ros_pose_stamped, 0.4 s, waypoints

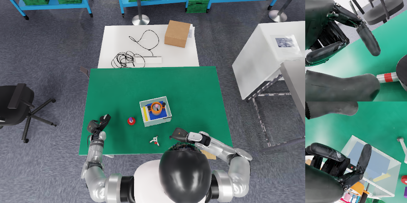R 262 -88 143, 1 18 -98, 57 81 15, 47, tips 35 126 121, 46 147 148, 30 99 79, 7 105 80, -18 110 73. L 454 495 40, 16 -7 -98, -39 -92 0, 31, tips 79 -125 100, 90 -128 135, 48 -91 76, 27 -99 79, 11 -103 74. Camera 51 53 1287, 42 0 -91, -4 -100 -2
right_pose: {position: {x: 0.2624, y: -0.0877, z: 0.1433}, orientation: {x: -0.298, y: -0.950, z: -0.088, w: 0.024}}
right_gripper: {position: 0.0471}
right_thumb: {thumb_x: 0.0353, thumb_y: 0.1259, thumb_z: 0.1209}
right_index: {index_x: 0.0455, index_y: 0.1468, index_z: 0.1477}
right_middle: {middle_x: 0.0299, middle_y: 0.0991, middle_z: 0.0794}
right_ring: {ring_x: 0.0067, ring_y: 0.1053, ring_z: 0.0801}
right_little: {little_x: -0.0183, little_y: 0.1103, little_z: 0.0731}
left_pose: {position: {x: 0.4542, y: 0.4948, z: 0.0397}, orientation: {x: 0.976, y: -0.198, z: 0.087, w: 0.016}}
left_gripper: {position: 0.0309}
left_thumb: {thumb_x: 0.0792, thumb_y: -0.1254, thumb_z: 0.0999}
left_index: {index_x: 0.0902, index_y: -0.1284, index_z: 0.1351}
left_middle: {middle_x: 0.0476, middle_y: -0.0912, middle_z: 0.0756}
left_ring: {ring_x: 0.0273, ring_y: -0.0989, ring_z: 0.0793}
left_little: {little_x: 0.0110, little_y: -0.1034, little_z: 0.0743}

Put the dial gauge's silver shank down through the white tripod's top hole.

right_pose: {position: {x: 0.2623, y: -0.0876, z: 0.1433}, orientation: {x: -0.298, y: -0.950, z: -0.088, w: 0.025}}
right_gripper: {position: 0.0456}
right_thumb: {thumb_x: 0.0352, thumb_y: 0.1257, thumb_z: 0.1212}
right_index: {index_x: 0.0455, index_y: 0.1470, index_z: 0.1477}
left_pose: {position: {x: 0.4579, y: 0.4941, z: 0.0157}, orientation: {x: 0.976, y: -0.201, z: 0.085, w: 0.017}}
left_gripper: {position: 0.0215}
left_thumb: {thumb_x: 0.0775, thumb_y: -0.1274, thumb_z: 0.0962}
left_index: {index_x: 0.0901, index_y: -0.1275, index_z: 0.1348}
